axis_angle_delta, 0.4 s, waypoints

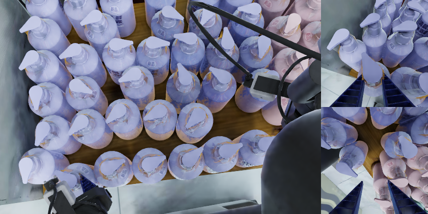R 215 -183 246, 0 1 -100, 85 -53 0, 53. L 161 286 183, 72 27 -64, 36 -93 0, 33. Camera 129 103 978, 20 -3 -98, -17 -99 0

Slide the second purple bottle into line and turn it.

right position: 0.0 0.0 0.0; gripper: 5.3
left position: -0.2 0.0 1.1; rotation: -0.60 0.39 0.69 0.1; gripper: 0.0
